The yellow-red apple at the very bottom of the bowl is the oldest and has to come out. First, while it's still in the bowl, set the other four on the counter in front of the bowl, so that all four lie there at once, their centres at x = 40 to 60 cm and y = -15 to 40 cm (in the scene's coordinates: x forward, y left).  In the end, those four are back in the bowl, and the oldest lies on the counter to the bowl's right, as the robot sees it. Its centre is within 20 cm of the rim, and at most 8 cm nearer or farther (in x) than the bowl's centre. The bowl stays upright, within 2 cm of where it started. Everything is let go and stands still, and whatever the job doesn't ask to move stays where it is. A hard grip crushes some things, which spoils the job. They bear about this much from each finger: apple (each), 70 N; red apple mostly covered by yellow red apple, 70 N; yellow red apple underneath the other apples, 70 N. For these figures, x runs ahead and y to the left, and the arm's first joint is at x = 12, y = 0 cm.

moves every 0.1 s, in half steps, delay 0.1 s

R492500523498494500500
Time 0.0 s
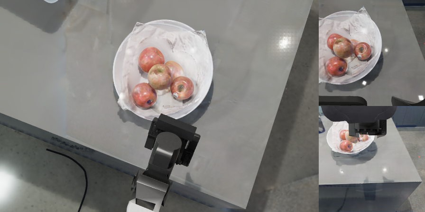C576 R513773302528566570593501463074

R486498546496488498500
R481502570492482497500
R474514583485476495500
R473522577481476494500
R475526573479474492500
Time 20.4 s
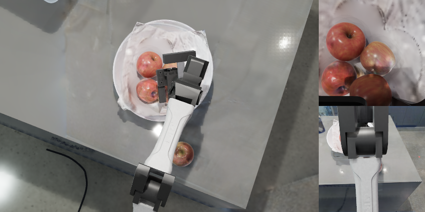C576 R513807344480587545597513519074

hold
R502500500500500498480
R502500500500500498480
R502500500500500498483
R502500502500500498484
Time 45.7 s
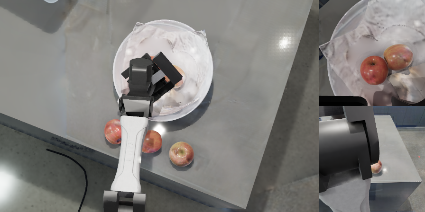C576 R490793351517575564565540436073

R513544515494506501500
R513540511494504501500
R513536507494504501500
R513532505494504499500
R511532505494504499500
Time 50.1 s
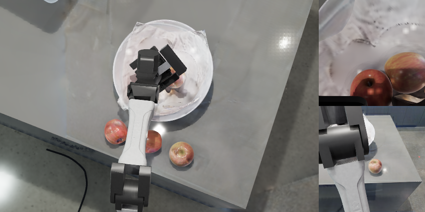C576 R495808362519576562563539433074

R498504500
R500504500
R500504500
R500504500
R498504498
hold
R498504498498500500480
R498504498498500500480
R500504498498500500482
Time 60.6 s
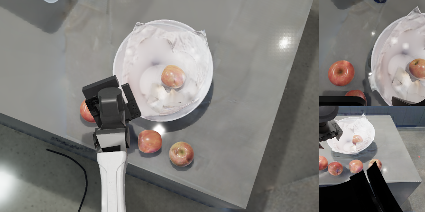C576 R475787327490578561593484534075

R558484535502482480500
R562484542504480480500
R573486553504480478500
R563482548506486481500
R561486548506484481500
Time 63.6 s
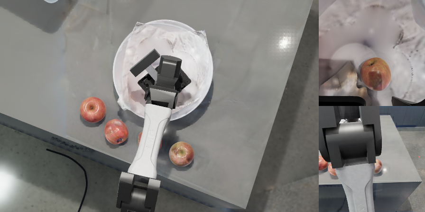C576 R512802350501584554576464554075

R500500504
R498504498
R498504496
R498502496
R498502496
R498502496
R498502496
R498502496
R500502496
R500502496
R499518510
R498532520
R498534522
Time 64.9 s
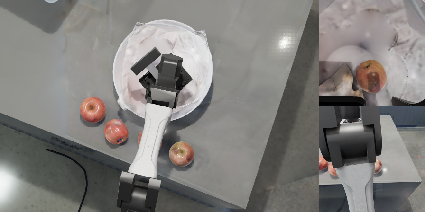C576 R512803351502584554576464554075

R498532526
R499520530
R499510534508500499500
R499502530508500499500
R498502526508500499500
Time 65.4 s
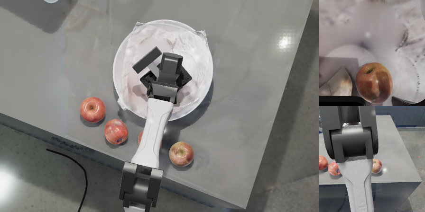C576 R513811354501586552576466555075

R496504524506500499500
R496506524
R496508524
R496506522
R496506522
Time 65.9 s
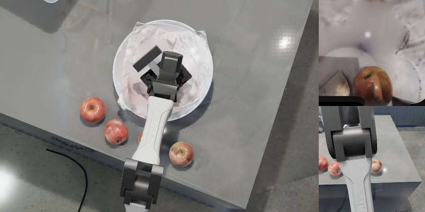C576 R513813356501585552576466555075

R496502518
R495500515
R495498513
R495498513
R495498513
R493498511
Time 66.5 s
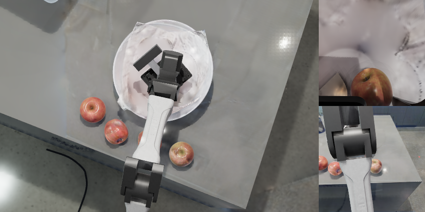C576 R513813357501585553576465555075

R495498511
R497498506
R498498504
hold
hold
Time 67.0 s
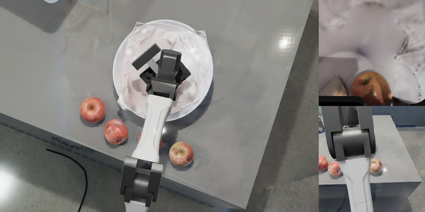C576 R512813358501584554576464554075

hold
hold
R502500500500500500480
R502500500500500500480
R502500500500500500483
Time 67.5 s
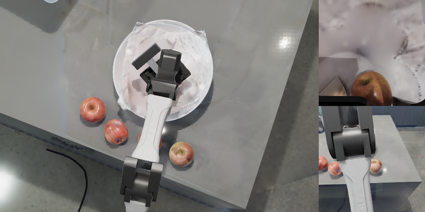C576 R512813358501584554576464554071

R502500500500500500484
R502500500500500500484
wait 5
R500468498504502500490
R500436496508504501490
R501392488515510505490
R502350480523516508490
R507316465529526511490
R507332469529522507490
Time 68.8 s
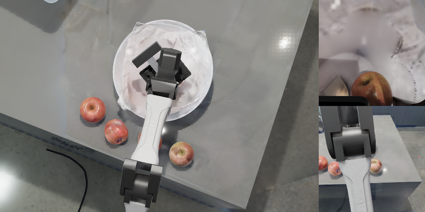C576 R511806356501584555580467549071

R517318464533526509490
R527328451529534511490
R536336434526540516490
R529372443519532512490
R538382434517536512490
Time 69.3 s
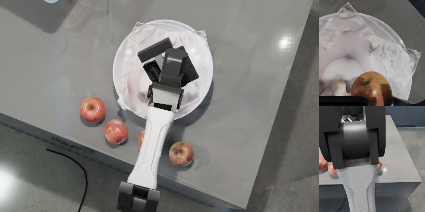C576 R517781351507575565590467528071

R545392429515540515490
R557406420514544517490
R570412417513548515490
R555422428513540509490
R552434435515538509490
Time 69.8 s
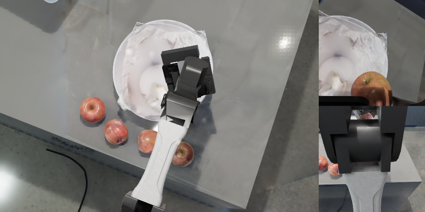C576 R530772340517575564597476503071

R552448439515540509490
R539454448515532507490
R547474449513534507490
R558490452515538509490
R551490461515534507490
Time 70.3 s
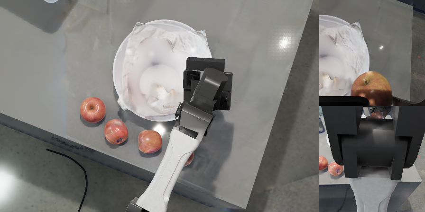C576 R538772333524575562597482484071

R553500469516534504490
R552504477518534504490
R549508483518532504490
R547516489515532507490
R548522497511532507490
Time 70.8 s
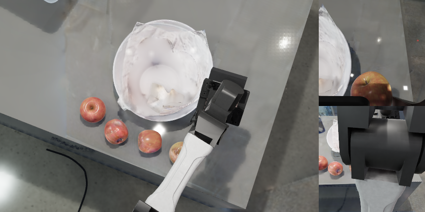C576 R549783326530578556592491462071

R545540504507530509490
R539568506499528514490
R535584507494526517490
R531578505493524515490
R527564505495520513490
